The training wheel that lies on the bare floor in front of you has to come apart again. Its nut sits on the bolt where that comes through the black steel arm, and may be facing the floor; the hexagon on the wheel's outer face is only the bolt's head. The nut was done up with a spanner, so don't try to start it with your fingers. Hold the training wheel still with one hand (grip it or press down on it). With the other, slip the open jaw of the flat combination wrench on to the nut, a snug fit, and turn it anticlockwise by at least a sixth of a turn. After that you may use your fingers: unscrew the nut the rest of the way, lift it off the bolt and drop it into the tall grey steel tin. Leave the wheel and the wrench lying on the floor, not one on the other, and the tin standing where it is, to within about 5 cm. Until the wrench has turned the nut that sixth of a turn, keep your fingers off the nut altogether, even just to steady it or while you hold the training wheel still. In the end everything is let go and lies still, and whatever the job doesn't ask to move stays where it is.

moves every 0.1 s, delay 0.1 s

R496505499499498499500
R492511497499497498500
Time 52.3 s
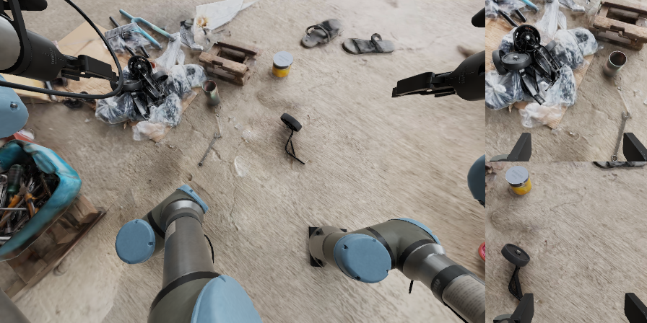C572 R595590316504589545600498496088 L410586330503588548600500494087

R482526493497492495492
R475536491496489493492
R466548488494485490484
R463552487494484490491
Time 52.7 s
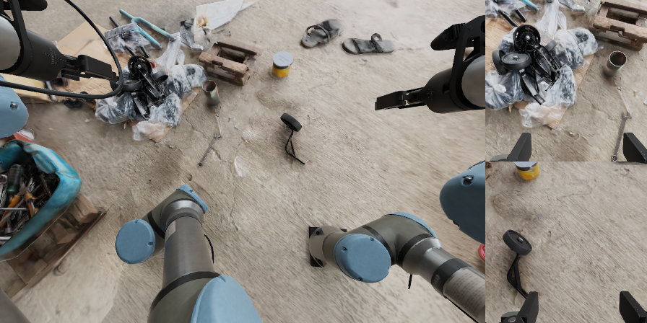C572 R587601313505591541599490509079 L410586330503588548600500494087

R460556485493483489484
R461555486493483489492
R460556486493483489485
R461555486493483489492
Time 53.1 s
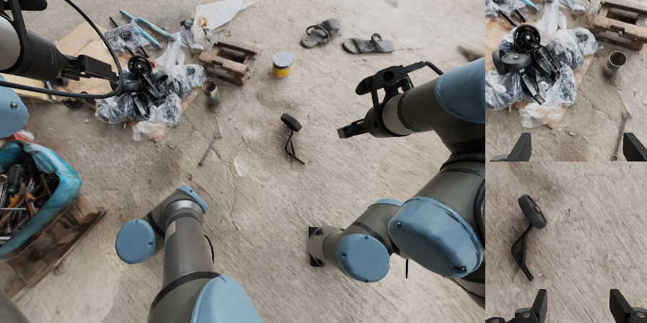C572 R572622308510593535592478532064 L410586330503588548600500494087

R460555486493483489484
R460555486493483489491
R463555487494484490485
R467553488494484490493
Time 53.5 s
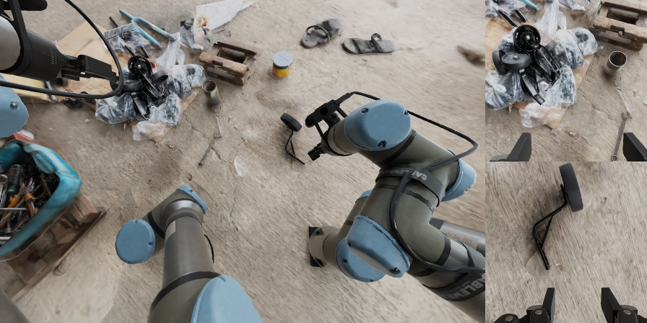C572 R558642303516594530580470553048 L410586330503588548600500494087

R478551493495485490487
R486550498494486491494
R495545502495489492490
R498540503496490494500
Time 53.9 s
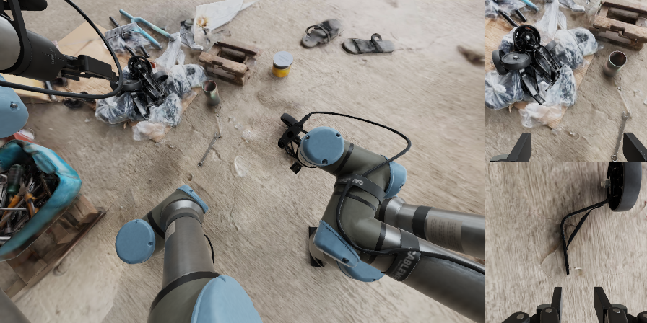C572 R552660301521594526565466568035 L410586330503588548600500494087

R502526502498494496495
R502517501499496497500
R501507501
R500505501
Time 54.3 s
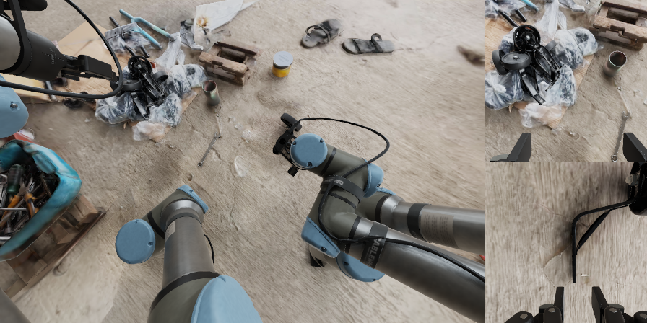C572 R552667302524594526560465572030 L410586330503588548600500494087

hold
hold
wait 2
R502506502
R503512504
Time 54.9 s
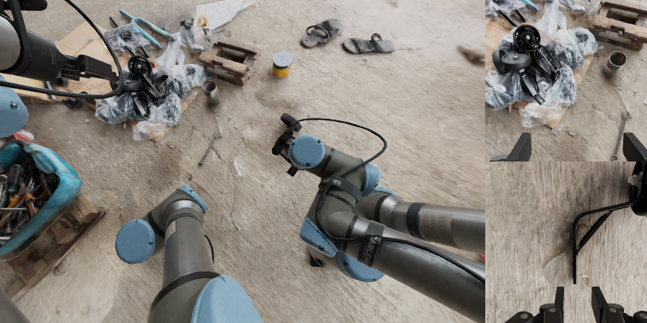C572 R552668302524594526560465572030 L410586330503588548600500494087

R505526509499499500491
R507536512499499500491
R508539512499500500490
R508534510
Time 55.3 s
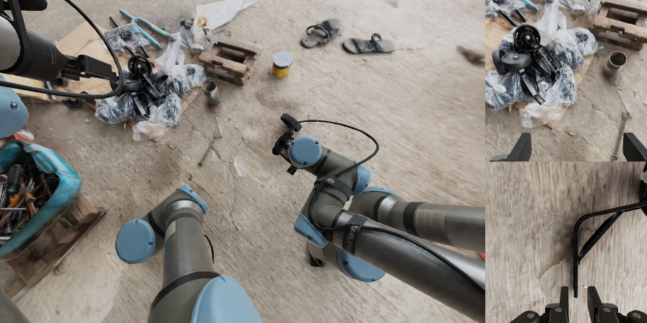C572 R554679306524594525559465573021 L410586330503588548600500494087

R506524507
R506518505
R504511503
R503509503
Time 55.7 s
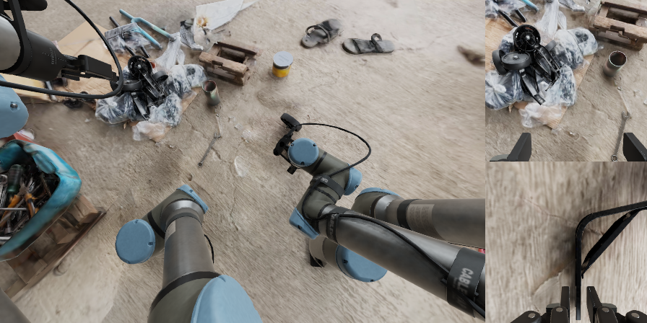C572 R556687308524594525559465573020 L410586330503588548600500494087

R501506502
R501504501
hold
hold
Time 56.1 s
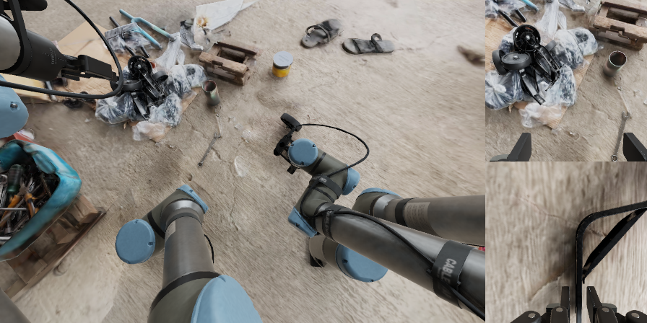C572 R556688309524594525559465573020 L410586330503588548600500494087

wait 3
R501501500
R501501500
R501502501
hold
R500502501
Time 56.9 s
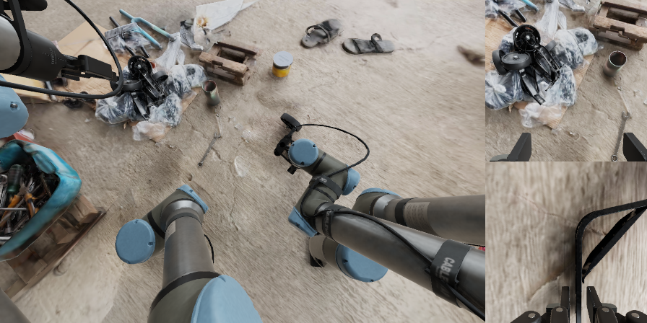C572 R557689309524594525559465573020 L410586330503588548600500494087

R500502500
R500502500
R501502500
hold
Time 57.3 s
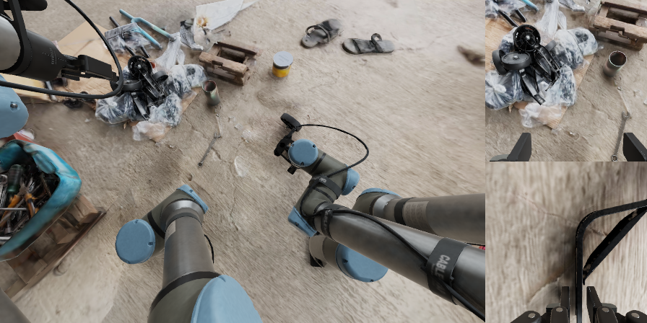C572 R557689309524594525559465573020 L410586330503588548600500494087

R501502501
hold
R500502500
R500500500
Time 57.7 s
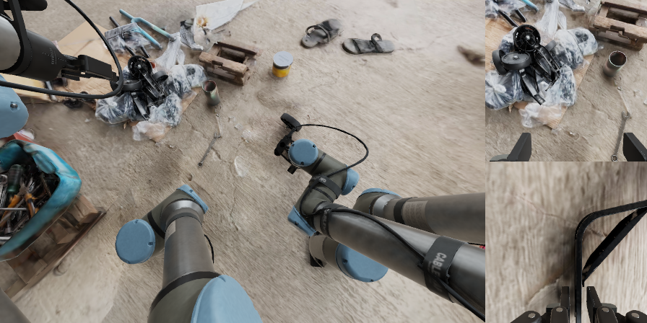C572 R557690309524594525559465573020 L410586330503588548600500494087

hold
R500499499
R500498500
hold
R499498501
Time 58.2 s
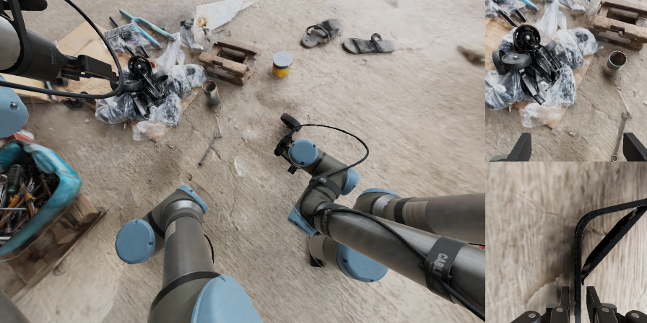C572 R557689309524594525559465573020 L410586330503588548600500494087

R498499500
R498499500500500500480
R498499500500500500480
R499499500500500500480
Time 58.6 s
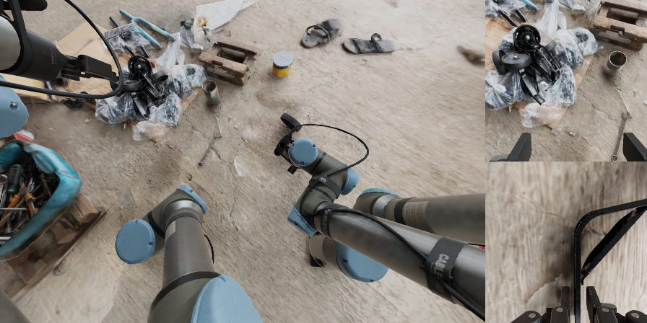C572 R557689309524594525559465573006 L410586330503588548600500494087

R499499500500500501494
R499500500500500501494
R499500500500500500494
hold
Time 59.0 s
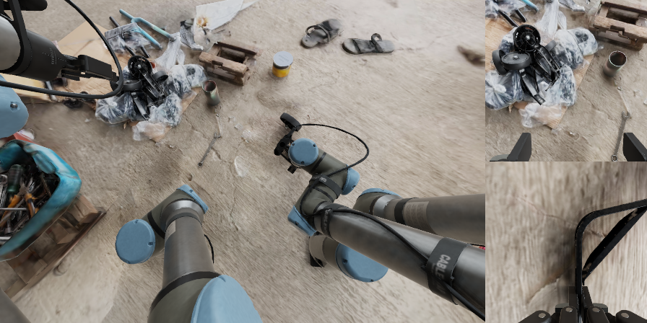C572 R556689309523594525560466573006 L410586330503588548600500494087

hold
hold
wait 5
R500494500498499502494
R500488499496499503494
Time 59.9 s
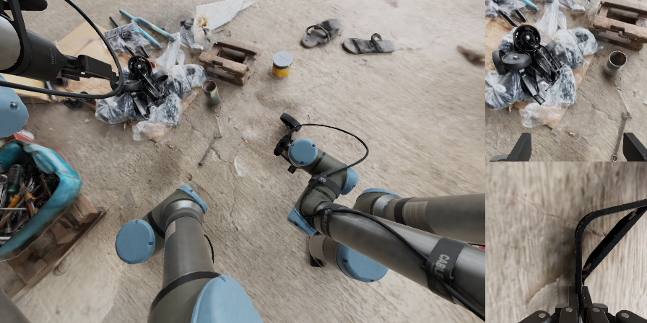C572 R557689309524594525559466573006 L410586330503588548600500494087

R500480499492498505494
R499478499489498507493
R499474500484497510493
R499472500482496511493
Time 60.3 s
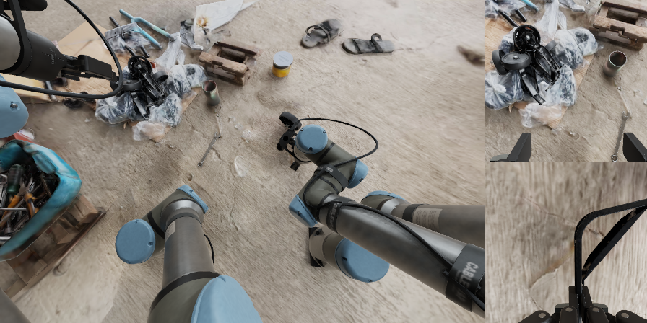C572 R556681309515598512559481578006 L410586330503588548600500494087

R500470501479496512493
R500470502478495513493
R501472504477496514493
R502473505478495514493
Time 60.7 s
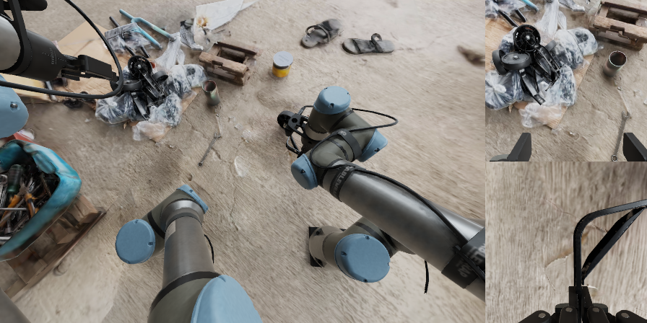C572 R556670309499599485555513583006 L410586330503588548600500494087

R504475507477495514493 L503506500499501500500
R504474509476494514493 L506511499498502501500
R504478511476495514493 L515526498495503501493
R504480511477496514493 L521536497493505502493
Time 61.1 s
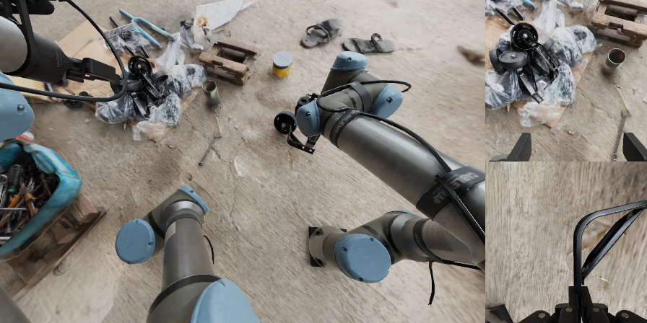C572 R557661312485588456544546577007 L412590329503589546600501492087

R506484514476495515493 L528550497491506502486
R507484516474495515493 L530555496491508503492
R507488519473494516493 L533559496490508502486
R507490519473495516493 L533558496490508502493
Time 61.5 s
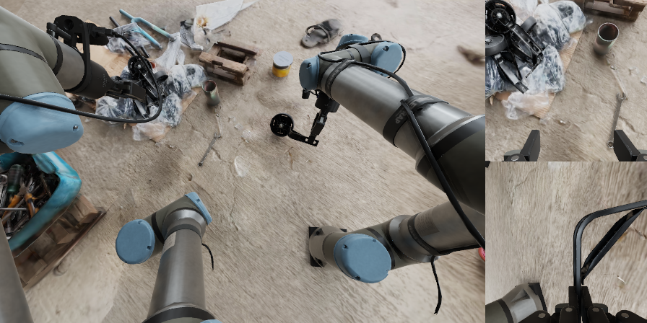C572 R559655318474566429528575559007 L423609328504593535598502482073

R507495521473494516493 L533558496489507502486
R508498521473494516493 L533559496489508503492
R507503519476495514493 L534559495489508503486
R506505517479496513493 L534559495490508503493
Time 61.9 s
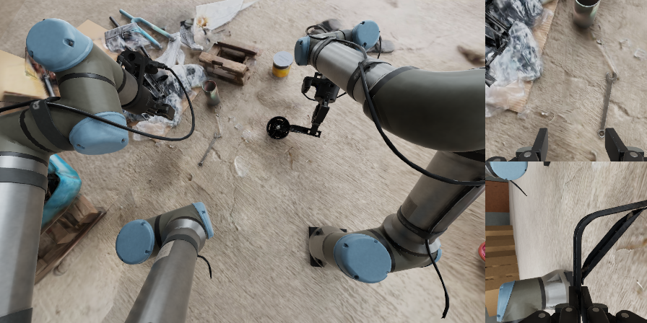C572 R562654326470533410508594532006 L435630327504598522596502472058

R505508516481496511493 L533558495490508503486
R505510517481496512493 L533558496490508503492
R504511513484497509493 L530554496490507503487
R503509509487497507493 L528550496491506502494
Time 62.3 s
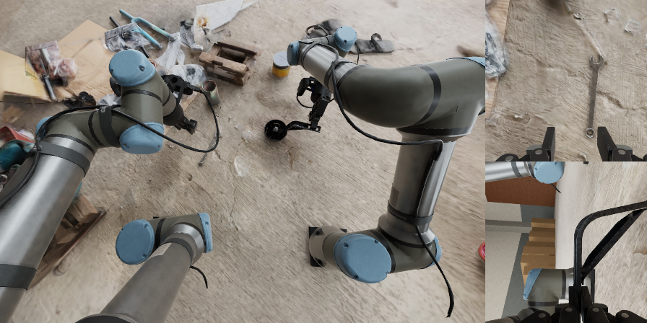C572 R563657331471507404493599509006 L448651325502600509593501463044

R502508504493498504493 L522540497492505502491
R501509503497499502493 L519533497494505501500
R500509501 L512521498496503501495
R500509501 L508514499
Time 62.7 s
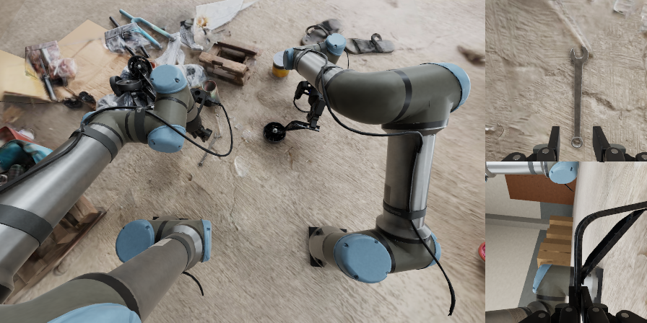C572 R564660333473500404490599503007 L455663324501600501590500457035

R500505500 L503507500
R500503500 L502504500
hold
hold
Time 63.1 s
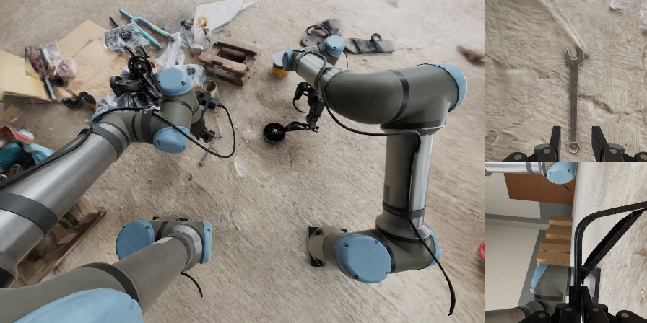C572 R564662333473500404490599503006 L456665324501600500590500457034

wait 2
R500501500500500500540
R500501500500500500540
R500500500500500500540
R500500499500500500540
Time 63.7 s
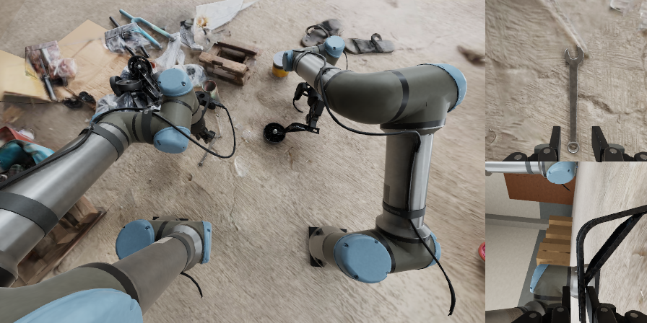C572 R564662333473500404490599503032 L456665324500600500590500457034

R500500499500500500528
R500500499500500500515
hold
hold
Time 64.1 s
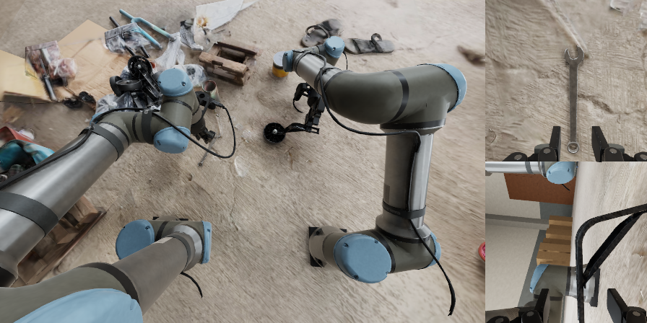C572 R564662333473500404490599503060 L456665324500600500590500457034

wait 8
R500500500503502500500
R500500500507503500500
R499501500515506501500
R498502500522508501500
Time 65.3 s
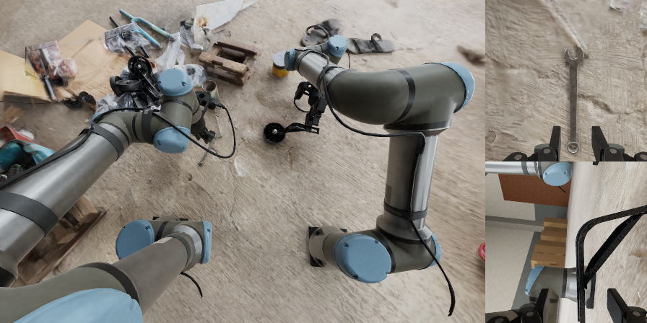C572 R564662333470508405490599512060 L456665324500600500590500457034

R498502500527510502500
R498502501529511502500
R499502501530511502500
R498502501530512502500
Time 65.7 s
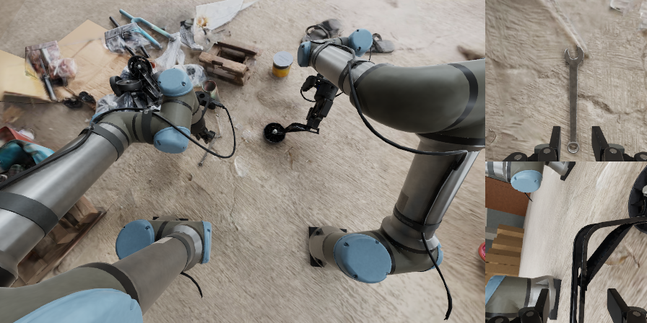C572 R563663333457539419491588547060 L456665324500600500590500457034

R498501501530512502495
R498501501530512502495
R499501501530511501494 L500506500499501500500
R499501501529511501500 L500513500
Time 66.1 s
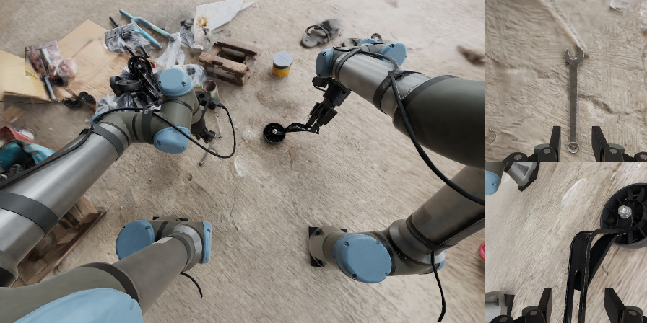C572 R562664333446565446498563578055 L456666324500600500590500457034

R498501501529511502500 L500530500499501501494
R498501501530512502500 L501542500500501501494
R499501501530511502500 L501547499500501500492
R499500502528511501500 L501543499
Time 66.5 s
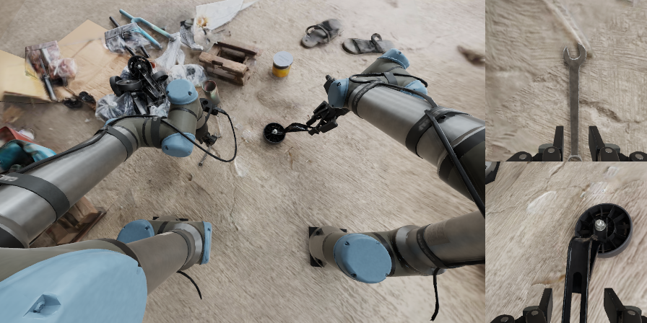C572 R561664334439577482510530595054 L456679324500600499590500456027

R499500502524509501500 L500533499
R499500501520508501500 L500525500
R499500500513505501500 L500515500
R499500500508503501500 L500510500
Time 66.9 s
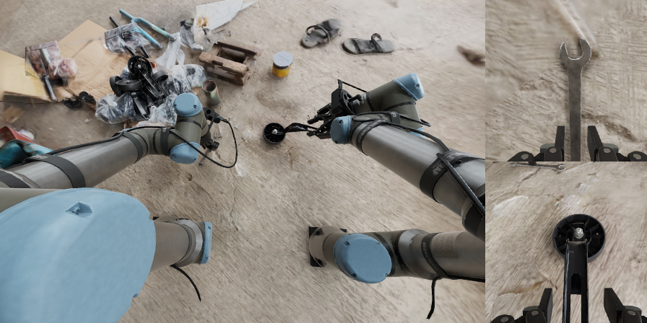C572 R561664334437577510520504598054 L456689324500600499590500455025

R499500501503501500500 L500505500
R500501500502501500500 L500503500
hold
hold
